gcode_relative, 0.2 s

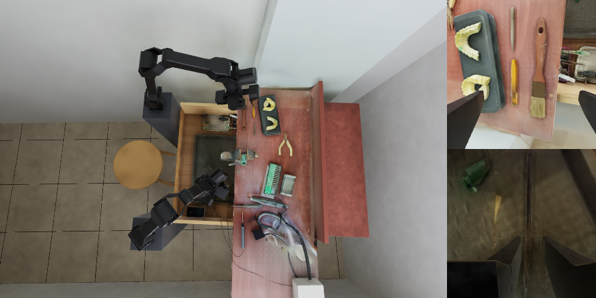R 318 -99 -141, 31 -7 -95, -46 -88 -9, 19. L 418 276 123, 35 -17 -92, -94 -1 -35, 85. Camera 346 -103 1041, -1 18 -98, 100 2 0

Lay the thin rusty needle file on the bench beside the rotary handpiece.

T1 G91 G1 X2.3 Y0.5 Z-3.2 A0.0 B0.0 C0.3 S20.2
T2 G91 G1 X0.0 Y0.0 Z0.0 A0.0 B0.0 C0.0 S85.9
